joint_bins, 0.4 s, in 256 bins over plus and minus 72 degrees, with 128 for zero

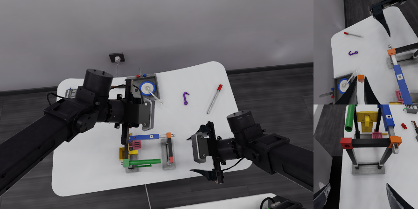R joints 14 82 25 -9 -46 -63, 206 -126 111, 6 76 -64, 100 -8 1, 88. L joints -31 102 69 -20 35 69, 328 -10 198, 9 -75 -66, -91 20 -36, 9. Camera 135 -7 743, 37 -5 -93, -13 -99 0

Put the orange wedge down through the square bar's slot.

128 128 128 128 128 128 255 117 127 115 151 136 86 0
